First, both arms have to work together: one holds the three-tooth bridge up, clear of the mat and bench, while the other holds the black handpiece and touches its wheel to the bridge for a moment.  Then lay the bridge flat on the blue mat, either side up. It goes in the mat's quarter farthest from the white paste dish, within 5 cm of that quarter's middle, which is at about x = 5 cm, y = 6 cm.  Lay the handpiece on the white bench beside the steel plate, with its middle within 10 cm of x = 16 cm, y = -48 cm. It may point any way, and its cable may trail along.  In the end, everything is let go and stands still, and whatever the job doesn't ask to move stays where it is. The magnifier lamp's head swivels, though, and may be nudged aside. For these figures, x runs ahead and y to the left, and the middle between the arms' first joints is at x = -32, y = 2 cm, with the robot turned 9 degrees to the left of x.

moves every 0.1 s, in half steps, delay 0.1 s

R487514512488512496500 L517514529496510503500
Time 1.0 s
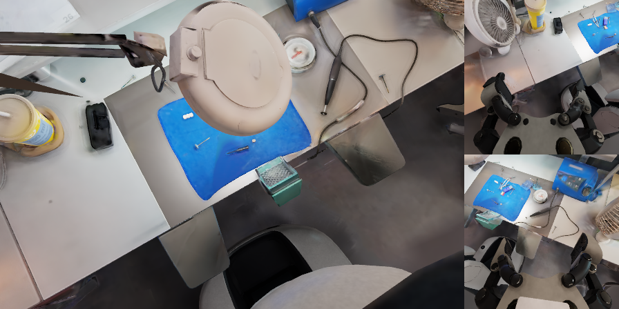C579 R599647312437561548561500580121e641647214 L407642205490560579599501512121e469645118

R475530523477522493500 L533530555491520504500
R460534527473522491500e548450538 L553542585487532507500e453472492
R460534527471522490500e557432547 L560550600487538509500e431460490
R461540523469522486500 L570560600482542509500
R461538525471522487500 L569560602482540509500
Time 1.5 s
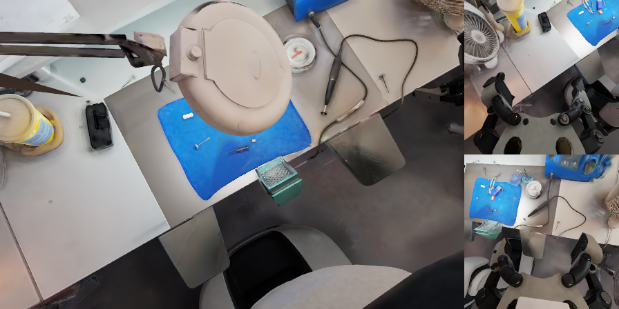C579 R593654319451574546577513562121e648639223 L417652222503567574599508489121e458640119

R461538525472522488488 L568554604483540507483e384456542
R464536527472522488488e530424600 L565554602483542507483e373438557
R463536528471522487482e521414609 L562558599482542509474
R466540528469522486489 L561558600484540510483
R464540527471524487483 L559558597483538512475
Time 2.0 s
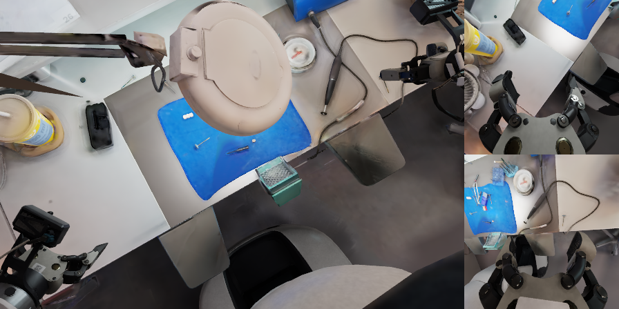C579 R584663326468589533591519537104e654623246 L434666248522577560589510455095e431631134

R465536529472524488488 L558556603482540513483e459552661
R467536530472524488483 L567554617483544512474e487574682
R470536532472526488489 L573548626487544509482
R473538531471524486483 L569544620487540509474
R476542530471524486488 L563546610487538509483
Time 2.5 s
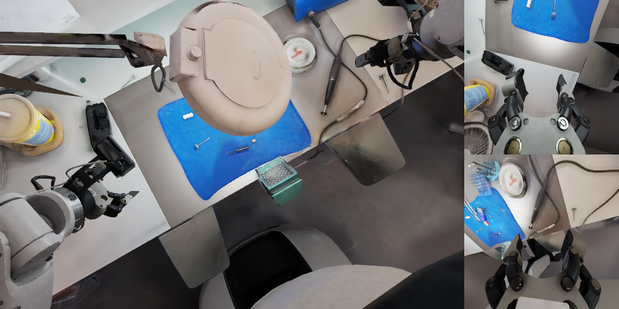C579 R575673332480597514598519509078e646605272 L448681272531588537567508426057e423638172

R478546529471526486482 L564548608487538509475e532484659
R478550527471526486488 L563548606485538508483e541466658
R476550526473526486486 L554544597486534511488
R478552522473526486492 L551538591487530509500
R481552520477520488495 L526534573491520513500e538350629
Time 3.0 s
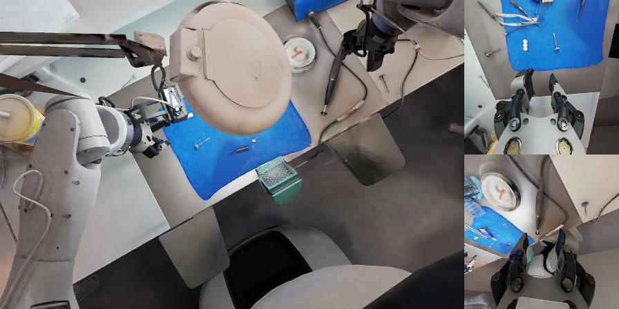C579 R568683339490599491598508481054e626594291 L465693297536592516539500408028e432631210

R483552516481514493500 L509532572495510513500e567388612
R486544511491506495500 L499522560498502513500e570430583
R492536507e463498515 L499516542500500509500
R495518502e479490507 L501510521
R504504504 L497504505
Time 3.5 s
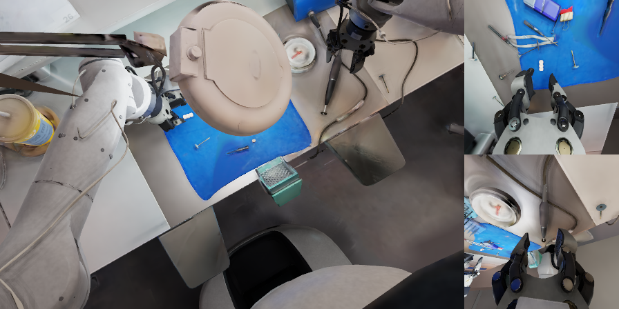C579 R564694342493598481596502472052e613596298 L470699310533594511534500406027e444611230

R500498504
hold
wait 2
R500516500 L508512502
R500534496 L514522503
R501544489500500500492 L517530502500500500495
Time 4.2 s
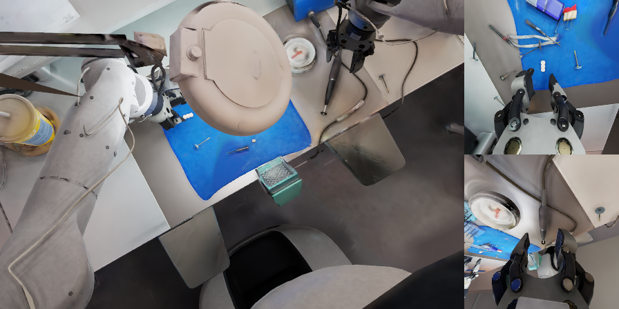C579 R565696342494598483596501472052e611596299 L471700311532594512533500406027e446611232

R498544490499500502492 L513530502500500500495
R498538490497500501493e478500509 L508526502
R499534493e473494509 L506524501e524506510
R504522497 L504518500e520502510
R501516498 L500514500
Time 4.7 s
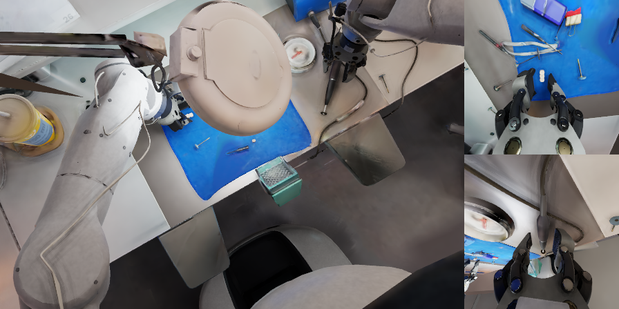C579 R564705341493598482596502472043e608598300 L474706312533594512533500406023e450614233

R502512496500500500460 L499506502499500502477
R501506498500500500460e493494501 L501504498499500502477
R499502497500500500472e493492501 L501502498500500500489
R501502498501500498480 L501502498500500500493
R501502498500500500480 L498502499498500499493
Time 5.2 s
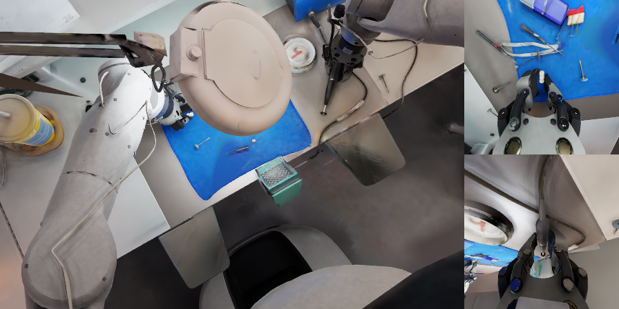C579 R564706341493598482596502472021e606598301 L474707312532594512533500406008e451614234

R501502498500498500480 L496502498498500499493
hold
hold
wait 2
R501494498 L503480495
R500486496 L507458490500496500493
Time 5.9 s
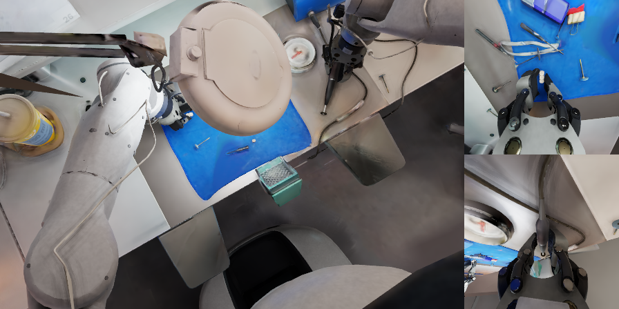C579 R564706340493598482596502473021e607597300 L474707312532594511533499406008e450613233

R499476497499502502490 L523438485504476496493
R495468502500504504490e507472495 L537432476509458491493
R492466498502510510490e521470490 L557450457507454490493
R488464496504512513490 L569468452507454490493
R485466490504514518490 L578486448505456489493
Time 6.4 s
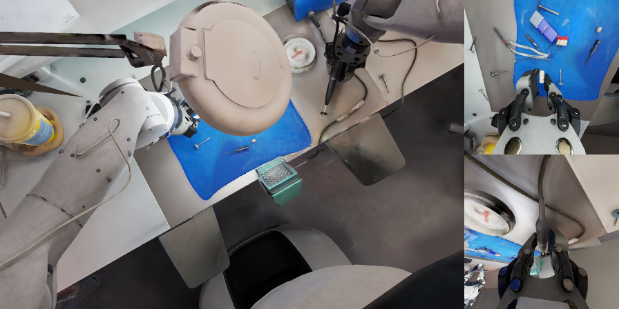C579 R564701339489598483595505469021e610594299 L482696306529592526562503421008e435605225

R484468487503516520490 L575494448505456489493
R478472482503516520490 L577500449505454489493e483544476
R475476483504514518490e539492480 L579502450506454488493e496556482
R472482479502514519490e534494481 L599504454505454489493
R477486479503514517490 L616504458505454494493
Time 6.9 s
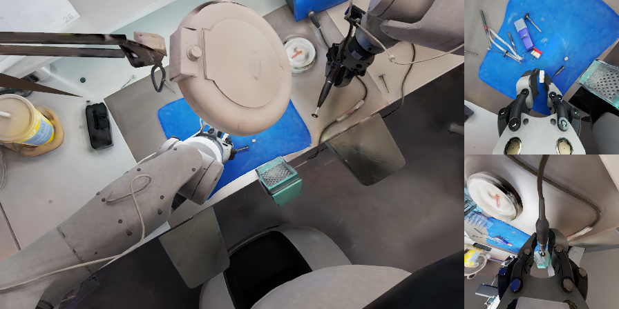C579 R559696334472595488588520458021e622593294 L499696295519588544590502457008e432613219

R481492479503512517490 L632502475504460496493
R477490479503512517490 L628502491504462496493
R479490485502512514490 L612498505504464496493e633694462
R478490486502510514490 L602498507503464495493e656702431
R480490490503508513490 L583496508500462496493e659666433
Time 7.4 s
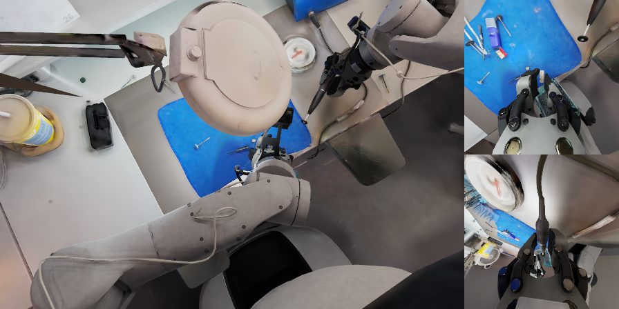C579 R555695329460592494580531449021e630595289 L525696293506585553599502486008e451633225

R483492489503508513490 L583494508498464495493e661624447
R487492491502506510490 L570496504496472496493e633580462
R488492494501506507490e508496493 L558496500494484495493e596540479
R489492499502504505490e501494498 L531498500496496496493
R496494503 L505500503
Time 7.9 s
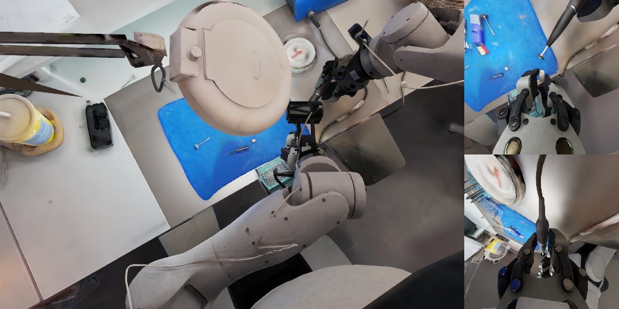C579 R552695326453588497574538445021e633597286 L540694294498585553600500502008e475653217

R496494503
R496494503
R496494503
R497496505
R498496504
R498498504
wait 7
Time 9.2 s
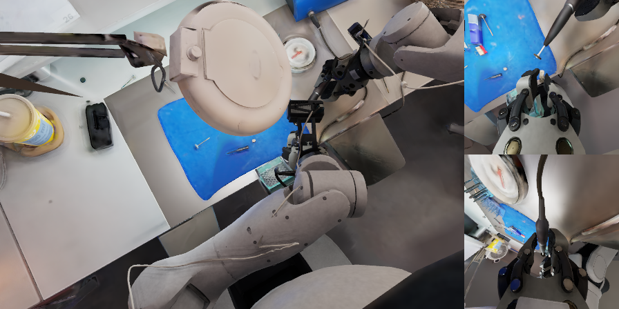C579 R552694327453588498574539445021e633596286 L540695295499585553600500502008e476653217

R502500492
R503502486
R505502482
R505504482
R504504484
R503504486
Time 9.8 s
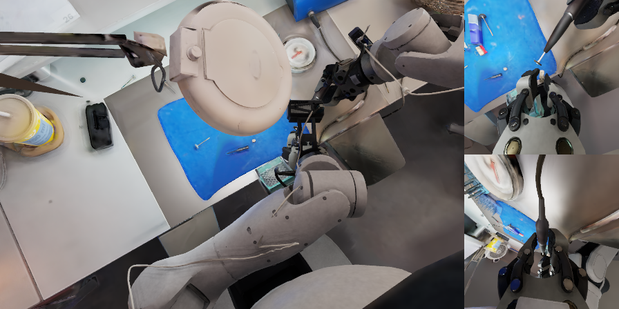C579 R552694324452588498574539445021e635597285 L540694295499585553600500502008e476653217

R504504488
R504504488
R505504491
R504502493
R503502495
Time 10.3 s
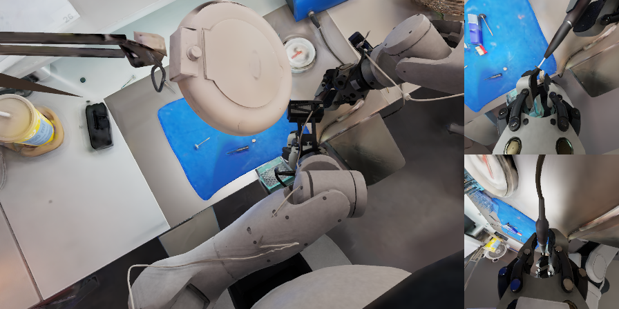C579 R552695322452588498574539445021e636598284 L540695295499585552600500502008e476653217

R503502495
R503502495
R503502495
R503502495
R503502495
R502502496
R502502496
R500502496
R500502496
hold
R501494516498496499490 L490500497
R503484535499492497490 L480502495500502500493
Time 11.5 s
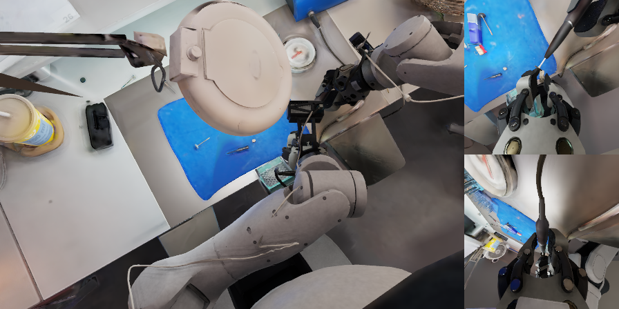C579 R552695321452588497574539445021e636597284 L540695294499585552600500502008e475654216

R516478562503478490490 L464508491500506500493
R525474580507466486490 L456510485498508499493e475528456
R539476587511460483490 L442512477496508498493e467532445
R549482581508458484490 L436514472495508497493
R560488573506460483490 L424510473491514500493
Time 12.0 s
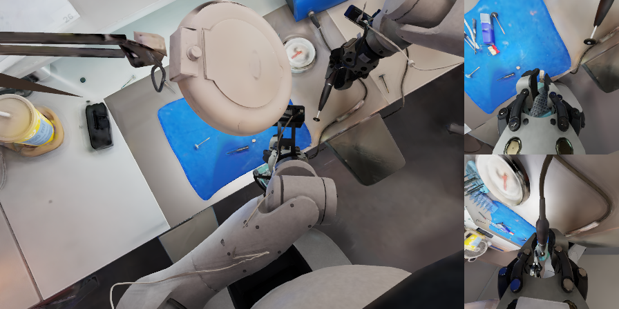C579 R559691333464592486590530469021e625591291 L529696292502585553600501496008e468657209

R562494567507460481490 L422504472488518501493
R566498560507458481490 L418498476488522501493
R566496560507458481490 L421498478486524502493
R566496560506460483490 L423498484485522504493
R564498559506458483490 L429498486487522504493e436462499
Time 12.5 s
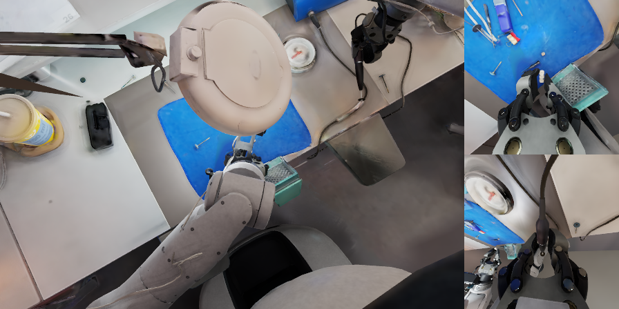C579 R576690346485597480598516506021e612588297 L510697286510590542597501476008e451655202

R565504558506458483490 L434502489487520503493e436456502
R563510557506458483490 L436506490488520505493
R553526549505470487490 L451518491491512504493
R545538540503482490490 L461528494495504502493
R527548527503492495490 L477534493e476482495
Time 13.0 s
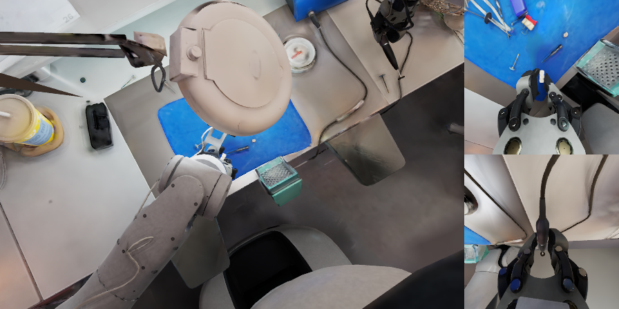C579 R592694358505598481592503539021e602595301 L495699284513594532592501461008e440648201

R513548518 L487536491e479480498
R501542512 L492532494
R497536510 L496528494
R494526508 L501522494
R494518508 L502520492
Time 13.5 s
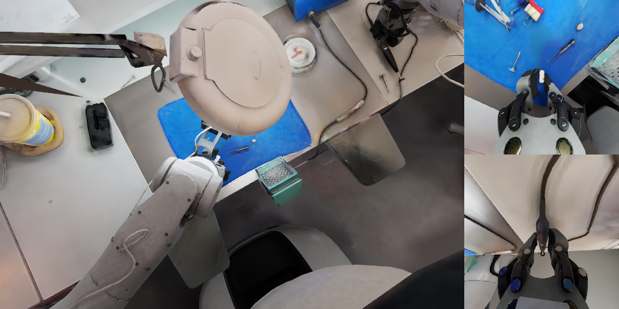C579 R595705360508598481592501540021e597605303 L492705284513594532592500461008e437646200

R494508508 L504512493e493490505
R494500508 L504508493e492488507
R493500505 L498504495
R493500505 L500504496
R493500505 L503502495
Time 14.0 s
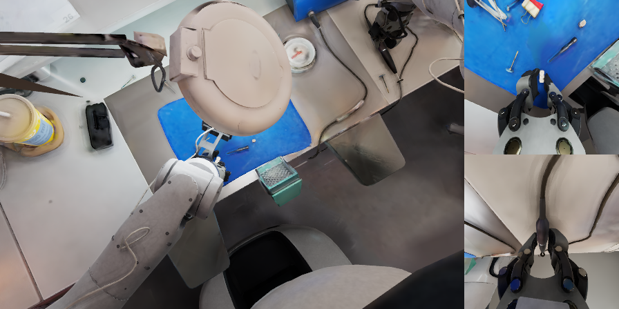C579 R595706360508598481591501540021e597607303 L492707283513594532592500461008e436645200

R495500506 L503502495
R495500506 L503502495
R495500506 L502502496
R495500506 L502502496
R496500504
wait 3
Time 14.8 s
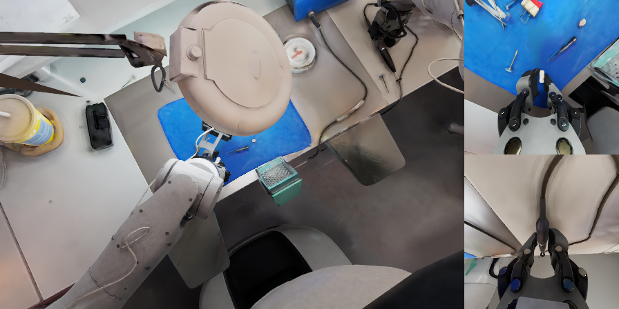C579 R595706361507598482591501541021e596608303 L492707283513594531592500461008e436645200

R498500499500500500521 L501502498500500500516
R498500499500500500521 L501502498500500500516
R498500499500500500518 L500500500500500500513
L496502503
L496502503
L495502502
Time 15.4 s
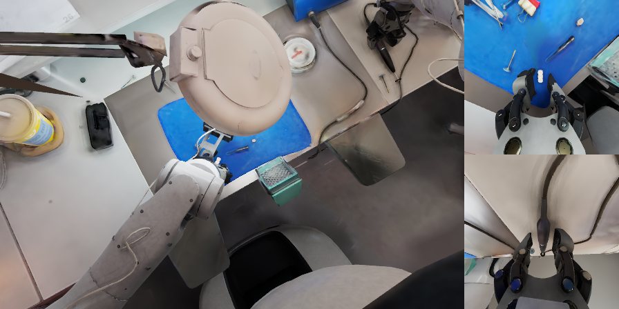C579 R594707361507598482591501541041e597607302 L493707283514594531592500460022e436645200

L495502502
R500478500 L492482494
R499460502 L489464486
R500434491500500500505 L481436475503500499505
R500420478500500500505 L472422468503500499505
R496422469499500502508 L468428466504500500508e450454475
R496432469501500503506 L472436468504500500506e452448476
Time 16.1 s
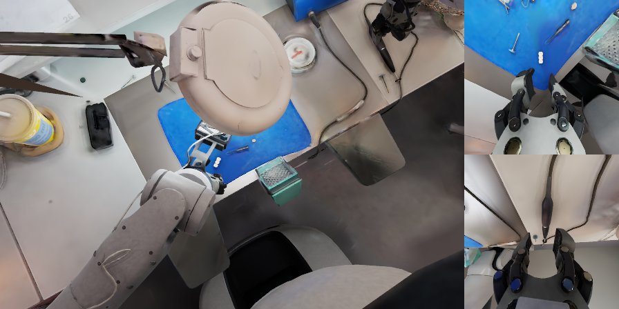C579 R593694358507598482591501541046e602595301 L489696275514595529592499460027e430641196

R497450470500500500506 L474452471504500502506
R499460475 L478460478
R501478485 L489476490
R505492494 L494486504e490482502
R506500496 L497492505e493486505
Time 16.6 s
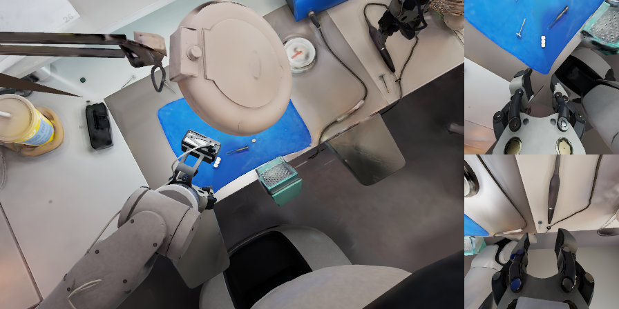C579 R592684352507598482591501541052e608584298 L485688268514594530592499460034e423634191

R506502496 L497494505
R505502498 L499494506
R505502498 L499494506
R505502498 L499494506
R504500500 L500496504
R503500499
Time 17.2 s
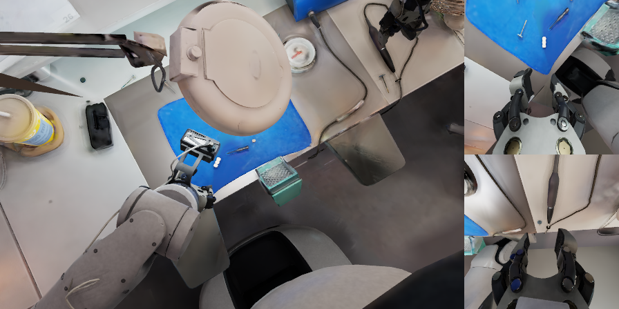C579 R592684352507598482591501541052e609584297 L485688269513594531592500460034e422633191

hold
hold
hold
hold
hold
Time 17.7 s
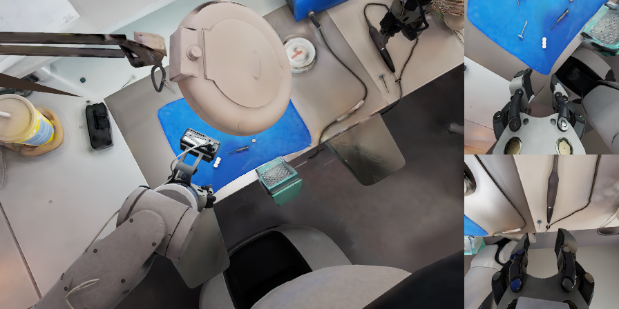C579 R593684352507598482591501541052e609584297 L485687269513594531592500460034e422633191

hold
hold
hold
hold
hold
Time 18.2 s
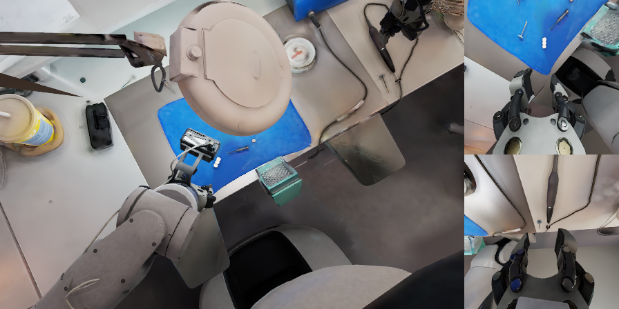C579 R593684352507598482591501541052e609584297 L485687269513594531592500460034e422633191

hold
hold
hold
hold
hold
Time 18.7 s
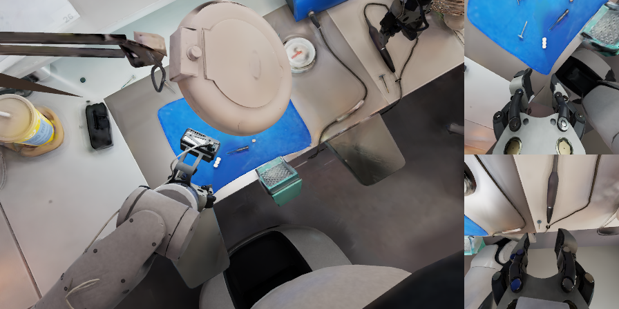C579 R593684352507598482591501541052e609584297 L485687269513594531592500460034e422633191

done
